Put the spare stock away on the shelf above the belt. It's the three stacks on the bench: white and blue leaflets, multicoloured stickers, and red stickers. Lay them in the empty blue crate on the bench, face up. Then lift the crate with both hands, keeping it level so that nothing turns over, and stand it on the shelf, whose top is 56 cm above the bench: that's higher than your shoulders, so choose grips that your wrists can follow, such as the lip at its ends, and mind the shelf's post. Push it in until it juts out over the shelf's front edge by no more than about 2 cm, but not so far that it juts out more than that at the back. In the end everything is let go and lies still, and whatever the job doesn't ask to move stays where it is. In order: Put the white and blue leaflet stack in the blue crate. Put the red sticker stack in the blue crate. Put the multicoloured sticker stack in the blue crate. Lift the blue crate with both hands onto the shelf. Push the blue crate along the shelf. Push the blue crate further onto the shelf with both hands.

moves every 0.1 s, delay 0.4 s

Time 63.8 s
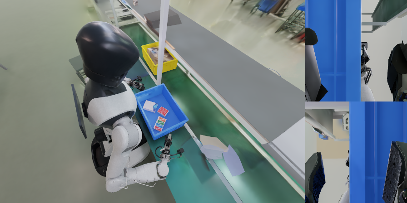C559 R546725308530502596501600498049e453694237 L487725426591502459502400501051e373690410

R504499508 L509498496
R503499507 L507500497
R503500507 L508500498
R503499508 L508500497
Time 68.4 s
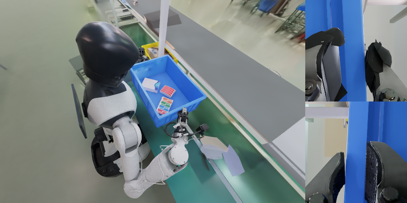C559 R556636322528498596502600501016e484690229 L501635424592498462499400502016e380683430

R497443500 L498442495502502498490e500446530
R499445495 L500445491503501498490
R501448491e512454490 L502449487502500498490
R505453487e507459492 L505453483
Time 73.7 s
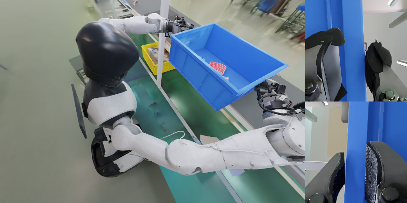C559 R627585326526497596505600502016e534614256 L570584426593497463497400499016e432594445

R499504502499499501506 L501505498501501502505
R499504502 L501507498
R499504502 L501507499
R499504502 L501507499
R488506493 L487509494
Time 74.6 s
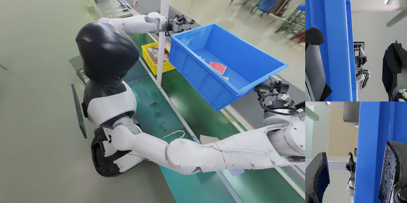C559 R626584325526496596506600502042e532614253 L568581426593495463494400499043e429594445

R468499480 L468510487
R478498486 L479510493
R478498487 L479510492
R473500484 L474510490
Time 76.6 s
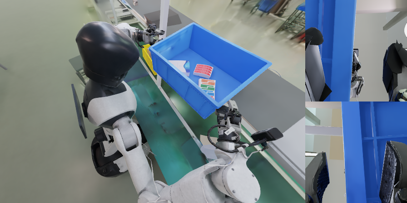C559 R583590300531495595505600504042e508649219 L525585404594493466493400501044e393614453

R502503498 L501507504
R502502498 L502506504
R502502498 L502506504
R502502499 L502505504
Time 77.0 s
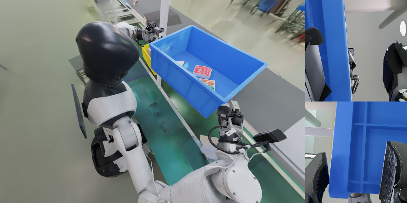C559 R582589300531495595506600504042e508649219 L524582404593491465491400502044e393614453

R503502499 L502505504
R502501499 L502505504
L502505504
L501503503
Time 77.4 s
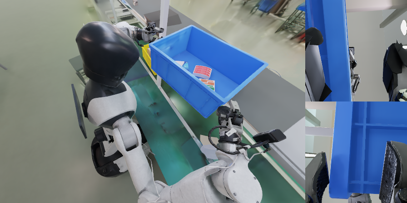C559 R582589300531495595506600504042e508649219 L524582404593491465491400502044e393614453

L501502502
hold
hold
R502497502499495500500
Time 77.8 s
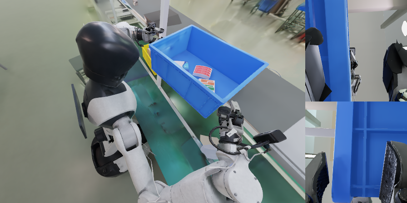C559 R583589300531495595505600504042e508649219 L524583404593492465492400501044e393614453

R503493504498490501500
R505493505498491501500
R504496506498493501500
R503498505498495501500
R502499506499495501500
R501499507499495500500
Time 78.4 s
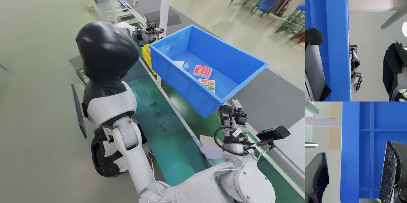C559 R583588301522496597505600503042e510643220 L524583405594492466492400501044e393614453

R501500506499496500500
R500499503500498501460
R500500501500500501460
R500500500500500500471
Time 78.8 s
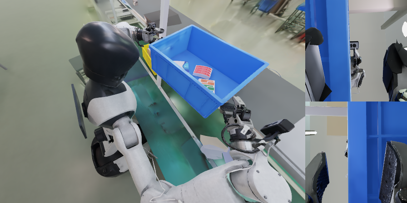C559 R583587304514499599504600501042e512636221 L524583405594492466492400502044e393614453

R500499499500500499484
R500499500500500500484
R500499500501500500484
hold
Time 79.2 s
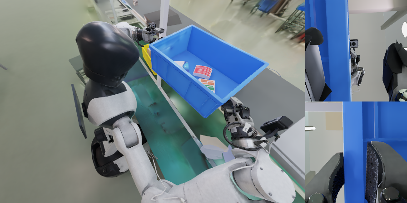C559 R583587305511500599503600500017e513634222 L524583405594492466492400502044e393614453

hold
hold
hold
L500502498501499502481
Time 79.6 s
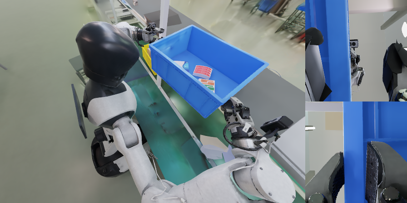C559 R583587305511499599503600500017e513634222 L524583405594492466492400502044e393614453

L501503498501499504481
L501503497502499504473
L500502496502499503482
L499499496501499501489
L499497496500500500485
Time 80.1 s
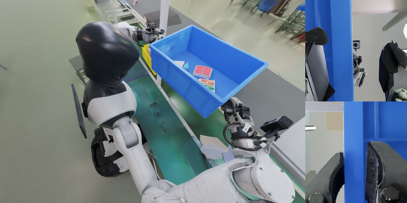C559 R584587305512499599503600501017e513634222 L525585405594496467496400501029e393613453

L499497496500501499485
L499497496500501499485
L499497496
L499497496
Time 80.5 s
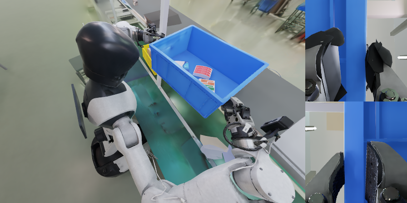C559 R584587305512499599503600501016e513634222 L525586405595499469499400500017e393612452

L499497496
L499497496
L499497496
L499497496
L499497496
L499497496
L499497496
L499497496
R506499503 L506496499
R512499505 L513495502
R518499507499501501490 L521495506501502500490
R521500507499502502490 L526496507501502501490
R500500500500500500490 L500500500500500500490
R500500500 L500500500500500500490
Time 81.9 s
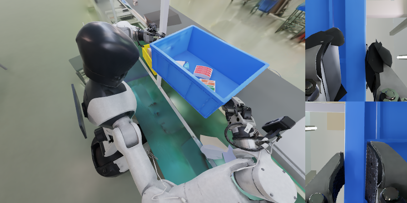C559 R586585306511498599504600502016e513632223 L528585405595498468498400500016e395610452

R502498500 L494497497
R504499501 L494497497
R502499500 L496497497e498503500
R503499499 L498497498
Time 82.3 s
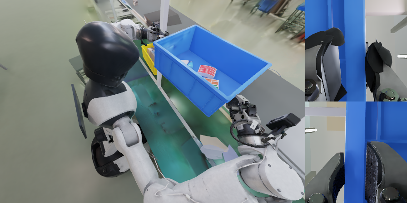C559 R588585307511498599503600501016e515629224 L531585407594499467499400500016e397607451

R503499499 L498497498
R503499499500502501527 L498497498
R503499499500502501527 L499498498
R500499499500500500522 L499498498
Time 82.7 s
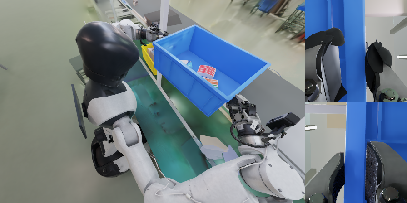C559 R588585307510499599503600501016e515629225 L530585407595499467499400500016e396608452

R499500500500500500506 L499498498
L499498498
L499498498
L499498499
R506500492 L499498499
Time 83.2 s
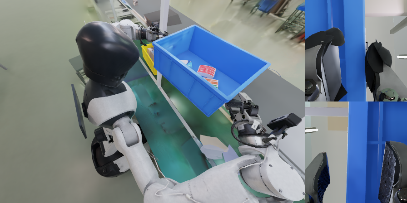C559 R589585307512498599503600501041e515629225 L530585407595499467499400500016e396608452

R511499485
R523500497
R530502514499502501500
R529505521498501502500
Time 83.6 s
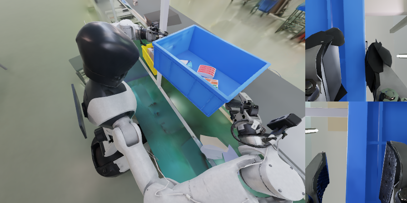C559 R589585306512498599503600501042e515628225 L530585406594499467499400500016e396608452

R530504520498502502500
R532504521
R529504520
R529505520499501501500
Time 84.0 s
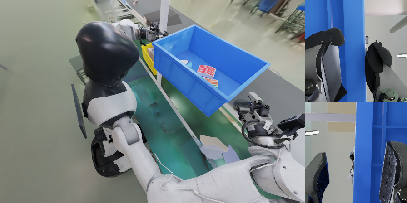C559 R597584307512498599503600502042e519623230 L530585406594499467499400500016e396608452

R529504520499502501500
R527504519
R518503512
R512503512
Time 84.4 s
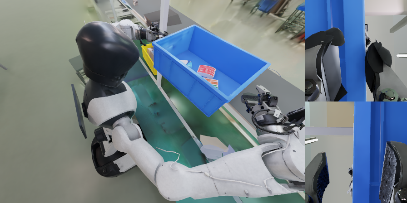C559 R610584315514499599502600500042e526616241 L530585406594499467499400500016e396608452

R509502513
R507502514499501501500
R506502511
R504500506
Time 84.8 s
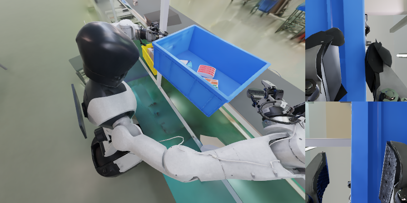C559 R618584321516500599501600500042e532613251 L529585406594499467499400500016e396608452

R502501506
R501501506
R501502508
R501502509
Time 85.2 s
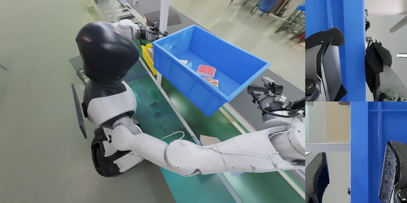C559 R620585326516501599501600499042e533613255 L529585406594499467499400500016e396608452

R501502509
R500501506500499500460
R500501502500500500460
R501501500500500500471
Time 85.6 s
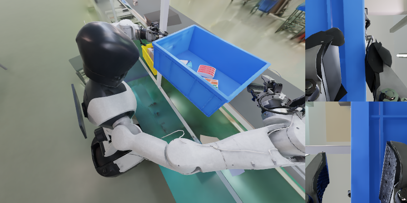C559 R620585328517501599500600499042e534612256 L529585406594499467499400500016e396608452

R501498499501500499485
R501498499501500500485
R501499499501501500485
hold
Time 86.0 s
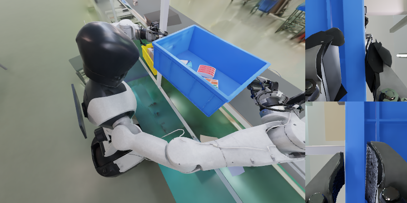C559 R620585330516502599500600498016e534612257 L529584406594499467498400500016e396608452

hold
hold
hold
R500493500501500499490 L502495500
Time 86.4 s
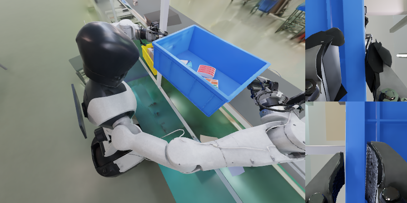C559 R620585330516501599500600499016e534613257 L529584406594499467498400500016e396608452

R500488501502500498490 L503490499501500499490
R501483500503501497490 L508487502502501499490
R502481501503502497490 L513486504502502499490
R505485501502503497490 L521491509500504499490
R507488500501504498490 L526495512500505500490
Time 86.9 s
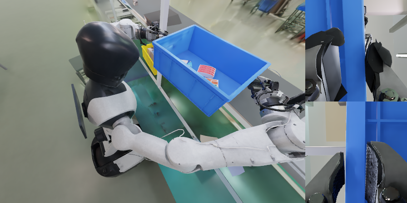C559 R621584330517500599501600499016e534612258 L530583406594498467498400500016e397606451

R508492500501504499490 L530500515500505501490
R509495500501504500490 L531502515500505501490
R509498500501504500490 L533504515500506501490
R509498501501505500490 L533505516500506501490
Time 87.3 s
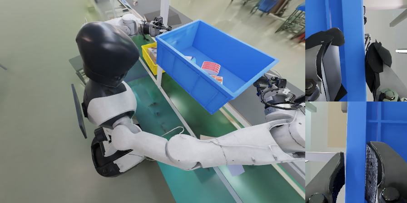C559 R623579329521498598504600501016e535611260 L535578408593497463496400498016e401602450

R507500501500504500490 L531507515500505500490
R505499500500503499490 L526507511500504500490
R503499500501502499490 L520506508500503500490
R501501502501502499490 L516507507
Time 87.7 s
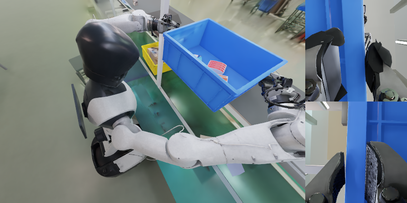C559 R629579328529498596504600501016e535611261 L547577414589498455497400498016e412597449

R499502502 L513508506499502501490
R498501501 L511508504
R498500501501500499490 L510508503
R498499502 L507506502
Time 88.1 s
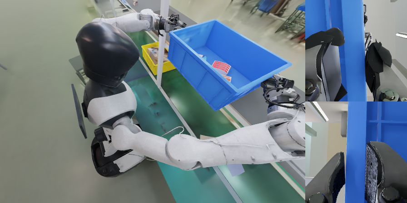C559 R633581327536498593504600500016e534612259 L557579418587498450496400498016e422595448

R496499503 L504507501500501500490
R496500502 L503508501
R496502502 L503510500
R496503502 L502510500
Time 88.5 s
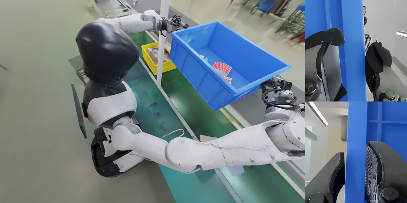C559 R633583327537498593504600501016e534613257 L560581419586498449497400499016e426596447

R496502503 L502508500
R496499503 L501506500
R496499503 L501505500
R496499503 L501505500
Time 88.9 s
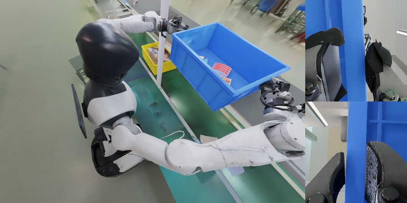C559 R634585326537498593504600501016e534613255 L560583420585497448496400499016e427596448

R497499503 L502505500
R497499503 L501505500
R497499503 L501505500
R497499503 L501503499
R497499502 L501502499
R497499502 L501502499
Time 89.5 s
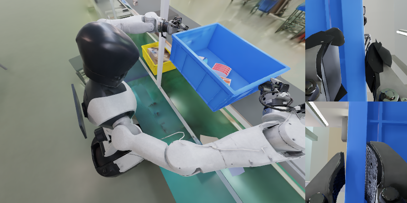C559 R633585326537497593504600501016e534614255 L560584420585497448496400499016e427596448

R498499502
R498499502
R498499502
R498499502500500500528 L500500498500500500528
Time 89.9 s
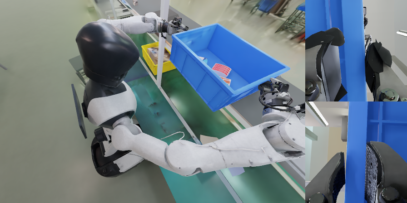C559 R633585327537497593504600501016e534613255 L561584420585497448496400499016e427597448

R498499502500500500528 L500500498500500500528
R498500502499500500522 L500501498500501501523
R500507503498499501506 L500508498500501502507
R501508503 L501509498
R501508503 L501508498
R501508503 L501506498
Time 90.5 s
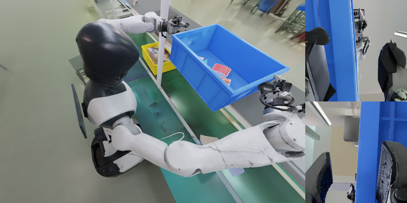C559 R632582326537495593506600503040e533613254 L560582420586496449494400499041e427596448

R499508491498499503500 L492507499499505504500
R498509479497498505500 L483508500498509507500
R488506474497499504500 L477505498499510505500
R480502473 L475500497499509501500
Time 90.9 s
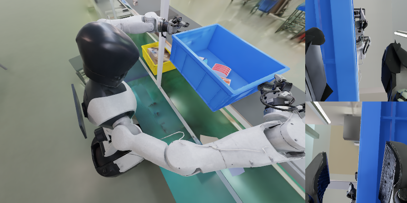C559 R632582326536496593506600503041e533613254 L560583420586496449495400499042e427597448

R476500478500500501500 L476499495500508500500
R474501480 L477499493500505501500
R472502481 L476499492500503500500
R468501481 L474499491500503500500
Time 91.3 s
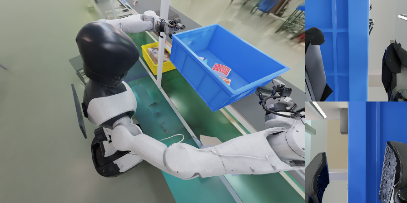C559 R628585321533500594501600499042e531613250 L553585418578500438501400501043e425598449

R479500487 L482499495
R479500487500500500500 L482499494
R475503484 L478500492
R470501481 L473499490
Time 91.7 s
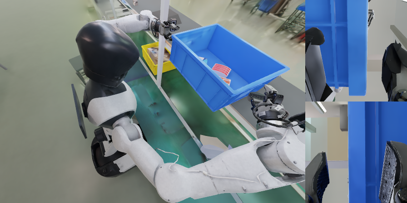C559 R615585314532501595500600499042e523617236 L544585415574501432502400501043e419600451

R480500487 L482499494
R479499487501500499500 L482500493
R475502484 L479502492500498500500
R470500482 L475501489e477521505
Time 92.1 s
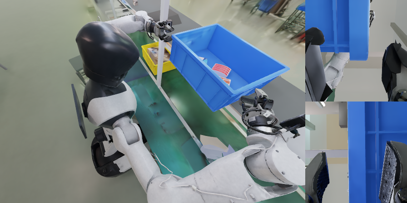C559 R603585308531502595499600499042e516625227 L534585411573501432502400501043e410603452

R480499488500500500500 L482500492
R479499488 L493506491499496499500
R474502485 L502515490500492500500
R469500483 L502520485500492500500
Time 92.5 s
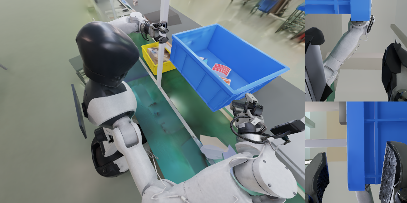C559 R593585304530501595499600499042e513632222 L528586408574501433502400500043e404607453

R480500488 L501513491500495500500
R487511501501501499500 L502514491499494500500
R489525512 L507517491499491500500
R487530516 L506522486500492501500
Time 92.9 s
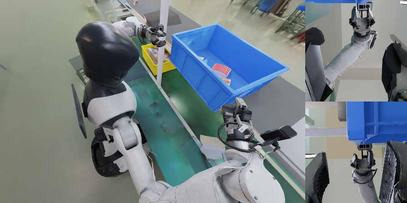C559 R580585299528502596499600498042e510642220 L526591404580501440501400501043e399612454

R492530518 L508520489500492501500
R497529519 L509518491500493501500
R499526517 L508517492500494501500
R500522514 L506514494500495501500
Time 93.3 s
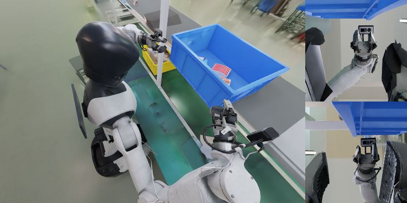C559 R574591302528501596501600499042e508651219 L529597400586500449501400501043e398613454

R501516509e493504497 L505511496500497501500
R507512507e494497496 L506507500
R511510506 L507504503
R512509506 L508502505
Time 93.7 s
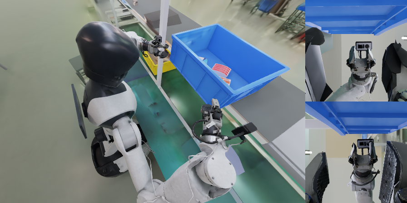C559 R572599309528501596501600499042e506658219 L532602397590500457501400501043e400611454

R511507504 L507502505
R511506503 L506502504500499500500
R511506503 L506502504
R511507503 L506502504
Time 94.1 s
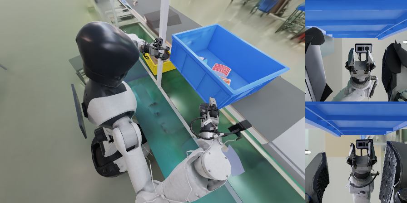C559 R573602312528501596501600499042e505657219 L534604396591501458501400501043e402609454

R510506502 L505501504
R508505500 L503501503
R506504499 L501501503
R505503498 L501501503
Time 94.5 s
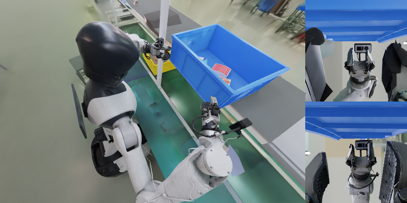C559 R575603314528501596501600499042e505656219 L536604397591500459501400501043e404608454

R505503498 L501500503
R505503498 L501500502
R505503498
R504503499
R502502499
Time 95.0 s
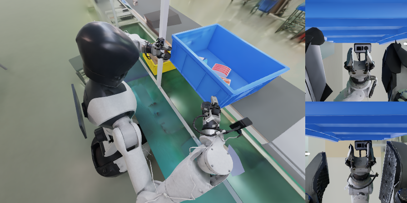C559 R576604315528501596501600499042e505655219 L537605397591501459501400501043e404607454

R501501500
hold
hold
hold
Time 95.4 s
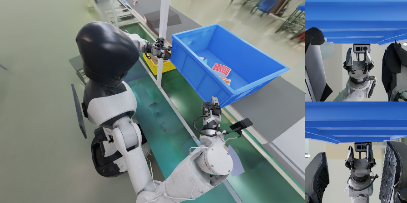C559 R577604314529501596500600499042e505655219 L537605397591501459501400501043e404607454

R504501502 L503500502
R508501504 L507500504
R510502504 L509500504
R509502505500499500500 L509501504500499500500
R511502505 L510500505
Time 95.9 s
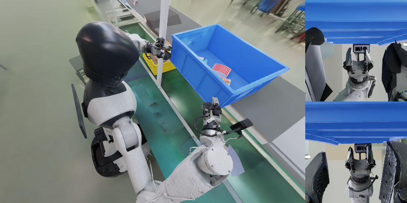C559 R577604314529501596500600499042e505655219 L537605398591501459501400501043e405607454

R514502505 L510500507
R517502506 L513500508
R519503507 L515500510
R520503508 L516500510
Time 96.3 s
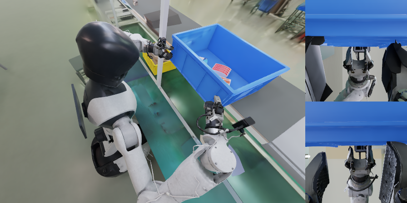C559 R580605316528501596501600499042e507652219 L540605399591501459501400501043e407606453

R520503508 L517500510
R520503508 L517500511
R520504507 L517500511
R520504507 L517500511
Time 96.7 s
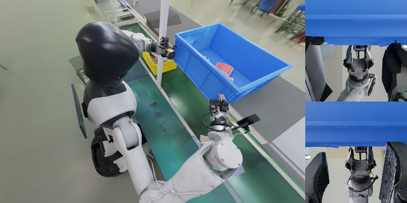C559 R587604319528500596501600500042e510645220 L546605401591501459501400501043e412603453

R520503507 L517500511
R521503507 L517500511
R521503507 L517500510
R521504507 L517500511
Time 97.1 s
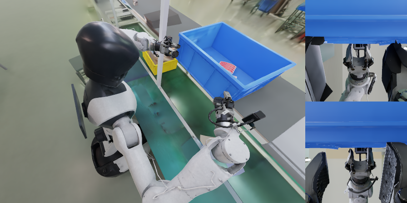C559 R594604323528500596501600500042e513638222 L552605404591501459501400501043e417601452

R520504507 L517499510
R513503504 L511499508
R512503504 L509500507
R513502504 L510500506
